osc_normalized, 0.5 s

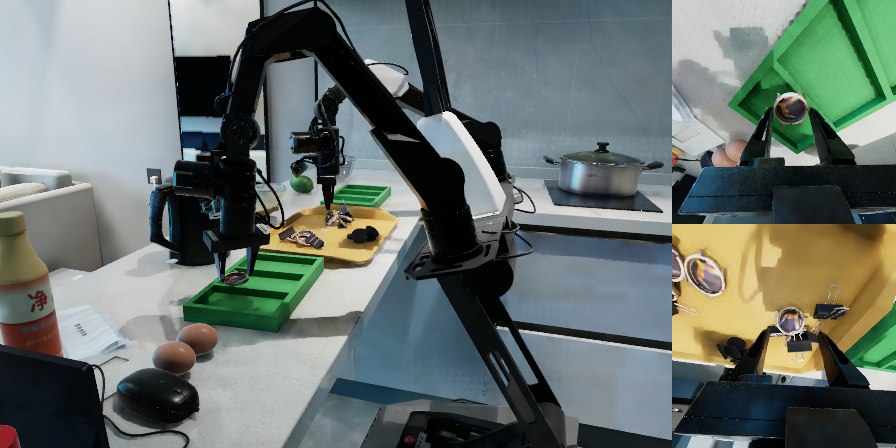R 362 -72 69, -3 -4 -100, 27 -96 3, 60. L 317 457 63, 15 -8 -99, -58 -81 -3, 44. Camera -152 1132 389, 37 -89 -28, -92 -38 0

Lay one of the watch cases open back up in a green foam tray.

[0.013, 0.017, -0.015, -0.028, 0.027, -0.031, -0.16, 0.017, 0.107, -0.002, -0.021, 0.008, -0.046, 0.34]
